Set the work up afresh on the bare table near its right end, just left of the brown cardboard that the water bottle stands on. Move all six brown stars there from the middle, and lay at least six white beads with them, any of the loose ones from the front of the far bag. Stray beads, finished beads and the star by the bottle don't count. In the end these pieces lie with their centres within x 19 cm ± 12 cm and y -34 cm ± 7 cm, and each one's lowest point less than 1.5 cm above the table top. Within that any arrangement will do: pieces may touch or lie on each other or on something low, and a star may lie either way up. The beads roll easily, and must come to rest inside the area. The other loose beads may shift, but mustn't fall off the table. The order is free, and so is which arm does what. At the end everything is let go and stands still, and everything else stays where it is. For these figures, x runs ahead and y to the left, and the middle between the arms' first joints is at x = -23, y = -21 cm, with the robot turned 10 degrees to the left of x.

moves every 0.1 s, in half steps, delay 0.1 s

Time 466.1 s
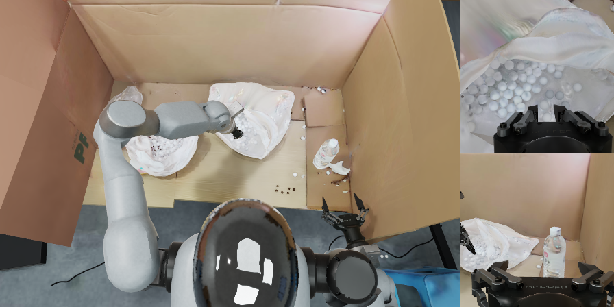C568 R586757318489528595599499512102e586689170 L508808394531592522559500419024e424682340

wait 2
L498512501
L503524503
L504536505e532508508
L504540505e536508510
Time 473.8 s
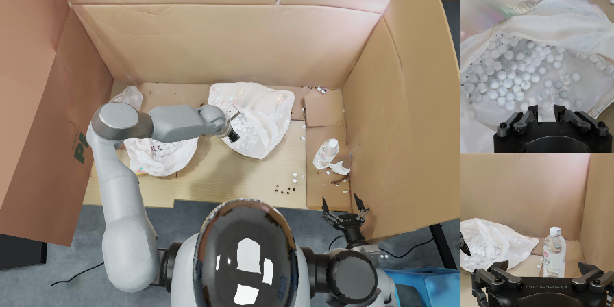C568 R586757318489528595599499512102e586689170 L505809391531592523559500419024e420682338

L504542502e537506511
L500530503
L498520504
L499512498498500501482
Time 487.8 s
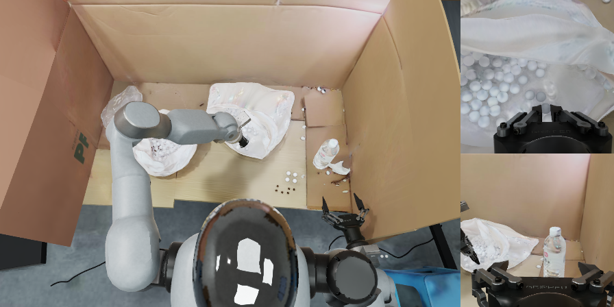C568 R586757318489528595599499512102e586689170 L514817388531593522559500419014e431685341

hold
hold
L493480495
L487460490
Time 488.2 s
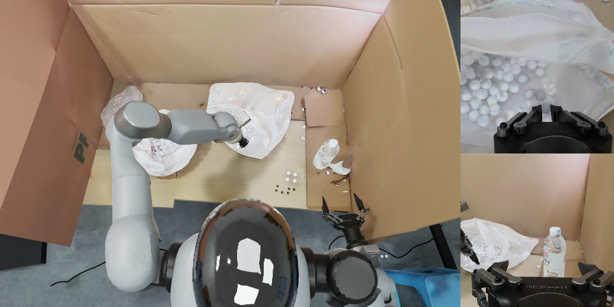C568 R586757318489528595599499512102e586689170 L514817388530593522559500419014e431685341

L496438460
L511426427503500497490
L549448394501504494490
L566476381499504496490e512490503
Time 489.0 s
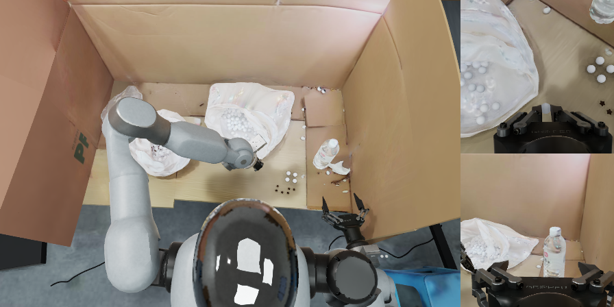C568 R586757318489528595599499512102e586689170 L530803358532592524559500419014e432680342

L607518483e564572503
L585542501e550588496
L546556512
L527554517500498497490
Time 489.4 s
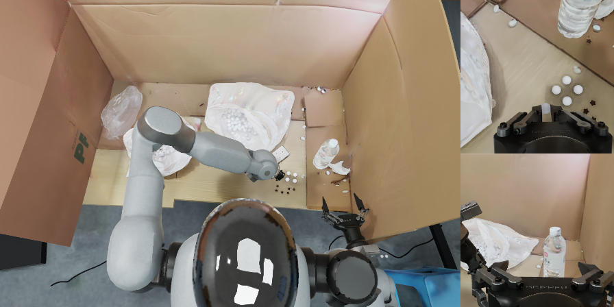C568 R586757318489528595599499512102e586689170 L549809352534591524558500419014e445692342

L510542515
L502532509e498540491
L504512505502500499514e491532492
L500502503500498500512
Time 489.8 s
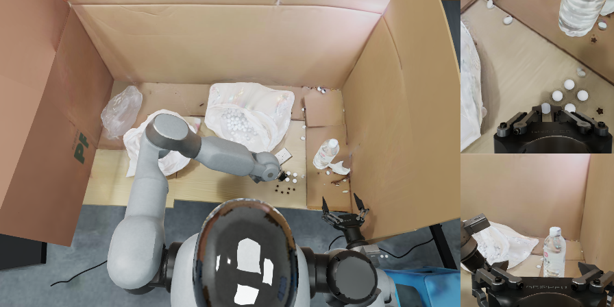C568 R586757318489528595599499512102e586689170 L552817354535591524558500419015e448700341

L500500503500498500509
hold
hold
hold
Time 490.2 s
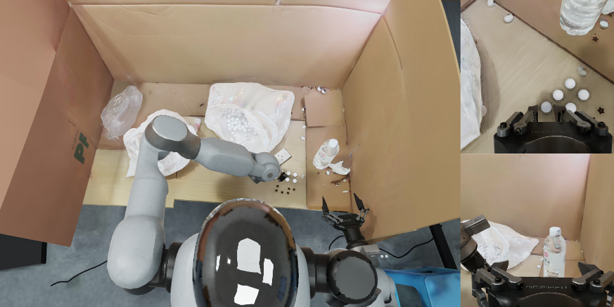C568 R586757318489528595599499512102e586689170 L551817354534591525559500419024e446700341

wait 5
L489474493500504500500
L480448485500506500500
L443428487500524503500
L409424483500544503500
L382458528501546504500e401408492
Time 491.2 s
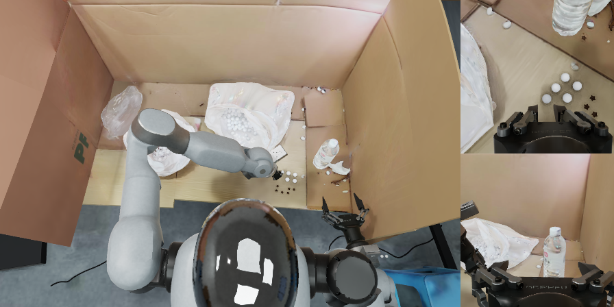C568 R586757318489528595599499512102e586689170 L544806353537591520548500412024e438692341

L379492551497546505500
L386504591498544507500
L400502621502544506500
L413506629502540506500
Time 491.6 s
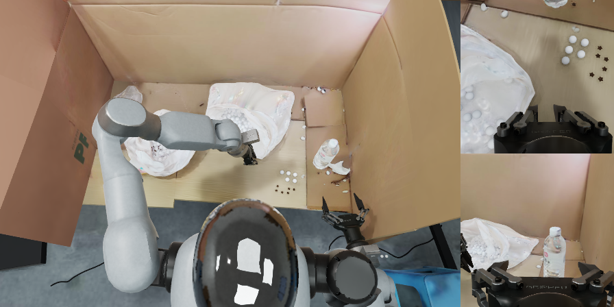C568 R586757318489528595599499512102e586689170 L522803364540592504513499401024e425677340

L419512626502538506500
L451524588504522505500
L473536555504506505500
L493528508e507530502
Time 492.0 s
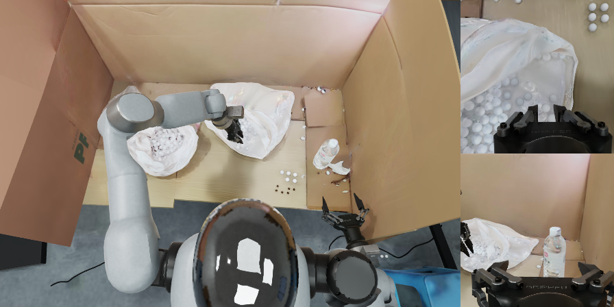C568 R586757318489528595599499512102e586689170 L510806384538592497491501400024e430675341

L495510504e494516499
hold
hold
hold
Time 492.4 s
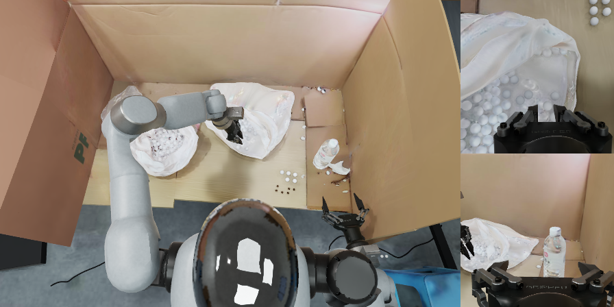C568 R586757318489528595599499512102e586689170 L510808385537593496489500401024e431679342

hold
L499512498
L502522496
L506534495
L509538495
L503530497e499534498
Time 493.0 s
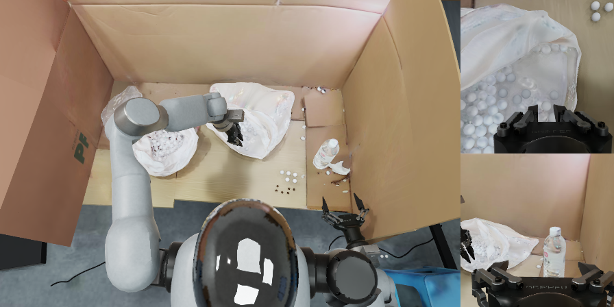C568 R586757318489528595599499512102e586689170 L510813384537593496490500401024e432682342

L500518500e492528496
L504506502499498498483
L503502500499500498482
L501500502500500500489
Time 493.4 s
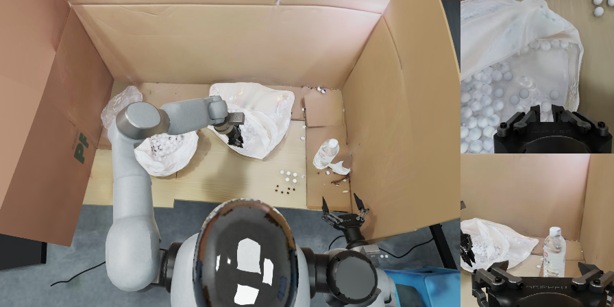C568 R586757318489528595599499512102e586689170 L510817384537593496490500401016e432687341

L502500499500500500493
L502500499500500500493
L502498499500500500493
L493478501
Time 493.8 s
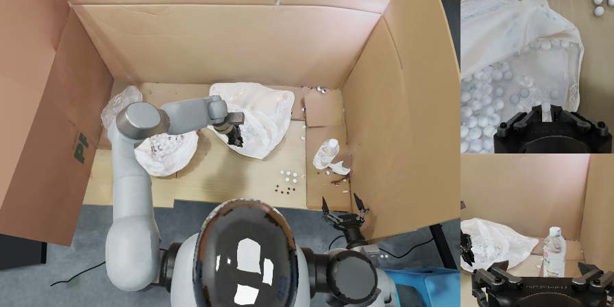C568 R586757318489528595599499512102e586689170 L510817384537593496490500401014e431686341

L484456503
L498434476502482499490
L521424440500468497490e422462480
L559452391498470494490e442494482
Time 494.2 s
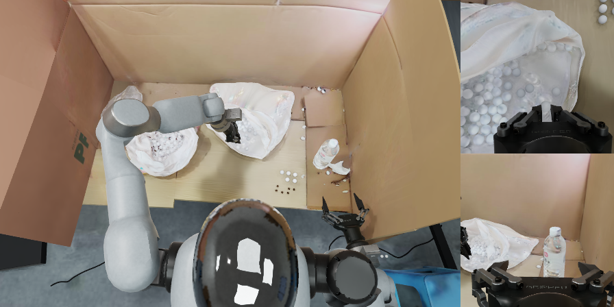C568 R586757318489528595599499512102e586689170 L508807383537593501501501400014e425682340

L582480378498470494490
L589498372497470497490
L593498382499468496490
L602496397499468496490e547560508
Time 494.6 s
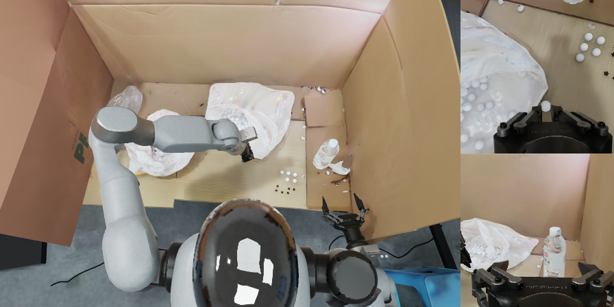C568 R586757318489528595599499512102e586689170 L523803363538592513528502404014e420687338

L611498408499468496490e578554514
L603516440501472494490
L586542460499474496490
L548558492500476500490
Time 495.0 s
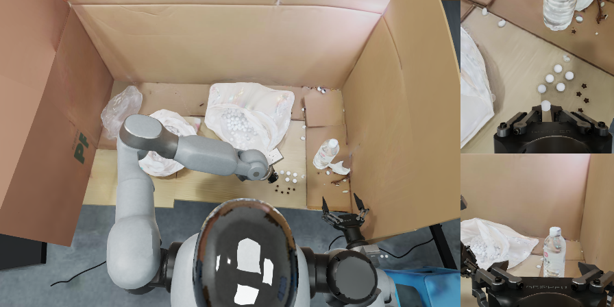C568 R586757318489528595599499512102e586689170 L544806347537591521549500413014e433700339

L527558504500480500490e546538494
L506546513500488500490e526516497
L502534506
L498518507501500502514
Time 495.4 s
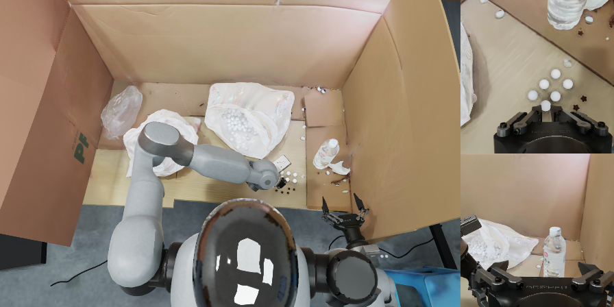C568 R586757318489528595599499512102e586689170 L550815347535591524558499419014e442707338

L498506501500500500511
L499502498500500500509
hold
hold
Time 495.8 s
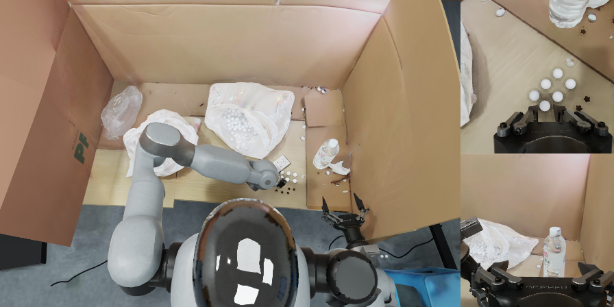C568 R586757318489528595599499512102e586689170 L550816348535591525559500419024e442708338

hold
L489480493
L483458488
L464426468
L443408448
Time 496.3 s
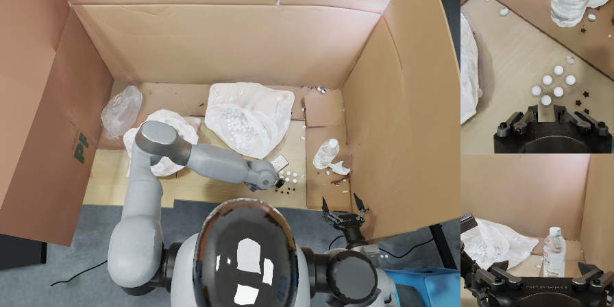C568 R586757318489528595599499512102e586689170 L546811346534591525559500420024e438705338

L440422435499502498540
L447442435500504497540
L463464450499504498540
L474478467499502498540e481470502
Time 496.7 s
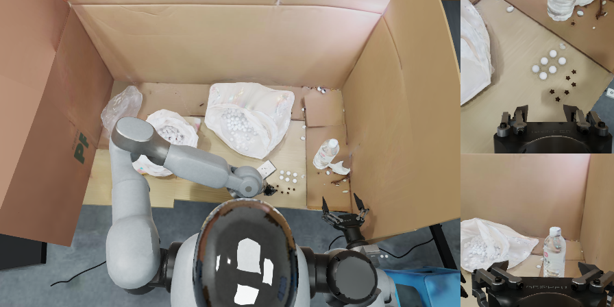C568 R586757318489528595599499512102e586689170 L534798335534591525559500419060e426699338

L489488486500500500535e497476505
L495496494501500502522
L500498500500500500509
hold
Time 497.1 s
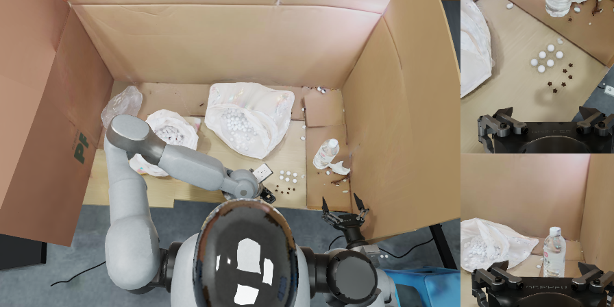C568 R586757318489528595599499512102e586689170 L532796333534591525559500419100e424696338

hold
hold
hold
hold
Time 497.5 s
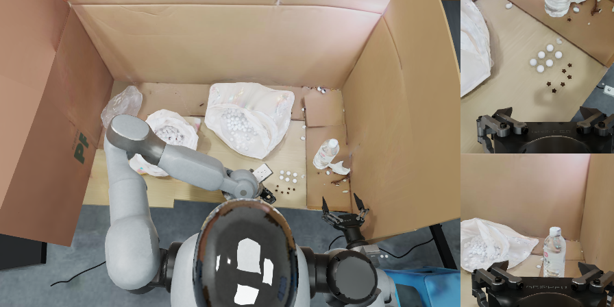C568 R586757318489528595599499512102e586689170 L532796333534591525559500419101e424696338

hold
hold
hold
hold
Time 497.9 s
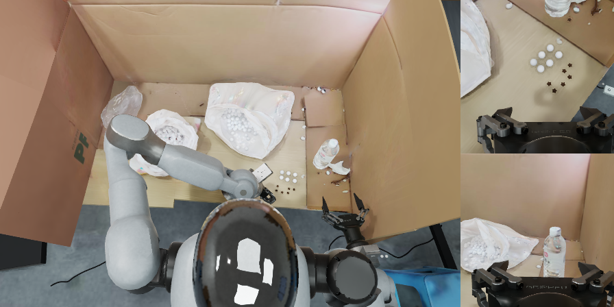C568 R586757318489528595599499512102e586689170 L532796333534591525559500419101e424696338

hold
hold
hold
hold
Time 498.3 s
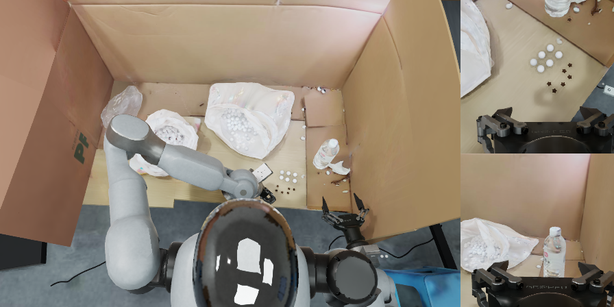C568 R586757318489528595599499512102e586689170 L532796333534591525559500419101e424696338

hold
hold
hold
hold
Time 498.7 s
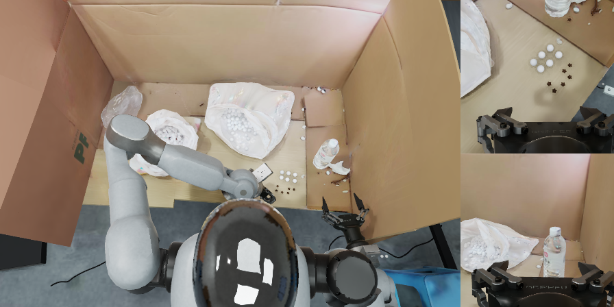C568 R586757318489528595599499512102e586689170 L532796333534591525559500419101e424696338

done
